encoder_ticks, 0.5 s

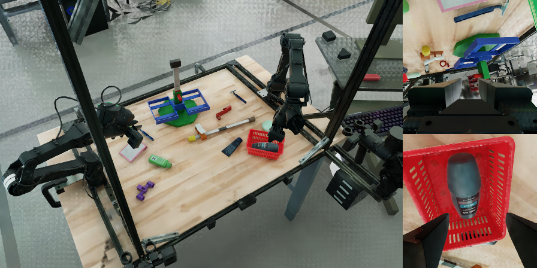R joints 54 100 75 -61 16 -72, -235 -225 103, 11 26 -96, -58 80 15, 53. L joints 12 27 20 -24 -7 11, 67 230 153, 29 -82 -49, 95 20 22, 23. Camera -791 462 1036, 57 -36 -74, -53 -85 0
2662,3190,2899,1354,2225,1227,53,2180,2353,2274,1774,1970,2170,23

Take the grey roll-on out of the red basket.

2657,3215,2883,1373,2174,1118,54,2180,2353,2274,1774,1970,2170,23
